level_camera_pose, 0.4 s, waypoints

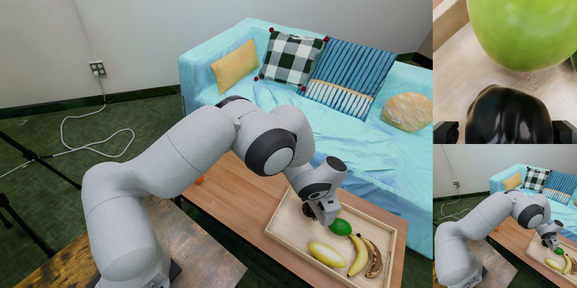R 399 857 473, -1 100 -2, 24 -2 -97, 78. Camera 901, 1 72 70, 100 -2 0
R600714368499600498524498403078

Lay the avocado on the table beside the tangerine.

R601716368500600500524500403072
